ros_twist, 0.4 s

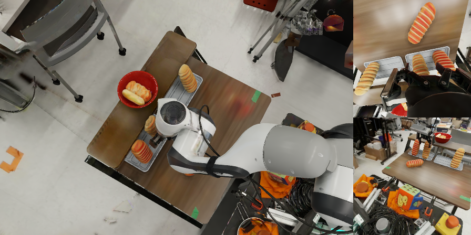R 721 133 131, 14 -1 -99, 13 99 1, 88. Camera 524 336 1204, 17 -25 -95, -82 -57 0

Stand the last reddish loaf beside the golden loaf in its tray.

twist: {linear: {x: -0.093, y: 0.015, z: -0.056}, angular: {x: 0.20, y: 0.49, z: -0.44}}
gripper: {position: 0.088}
